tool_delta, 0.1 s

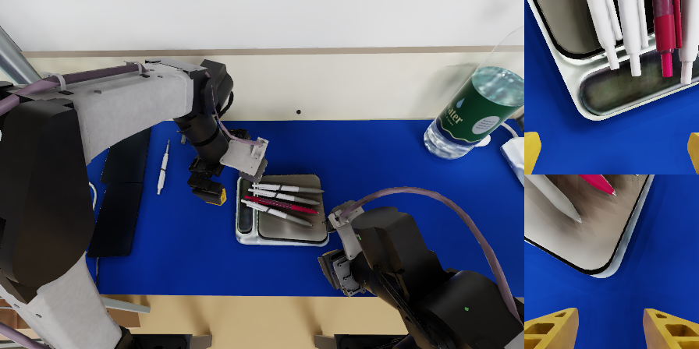R 141 508 118, -20 86 46, 91 -1 42, 42. L -67 507 276, 27 96 -11, -35 -1 -94, 94. Camera 555, 0 88 48, 100 0 0

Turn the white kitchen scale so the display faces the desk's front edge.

R496497515502491499501 L498505520497494508500
